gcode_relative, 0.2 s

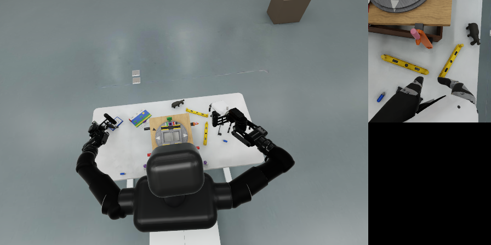R 482 -226 182, 15 42 -90, 96 14 23, 24, tips -3 144 197, -3 171 212, -19 118 166, -41 123 160, -62 131 156. L 565 407 9, 34 -50 -79, 81 59 -2, 61, tips 13 106 204, 13 183 214, 27 115 170, 49 119 164, 70 124 158. Camera -108 -35 1151, 49 -3 -87, -8 -100 -1

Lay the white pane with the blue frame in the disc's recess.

T1 G91 G1 X0.0 Y0.0 Z0.0 A0.0 B0.0 C0.0 S28.4
T2 G91 G1 X-0.7 Y-0.5 Z14.4 A0.0 B0.0 C0.0 S16.9
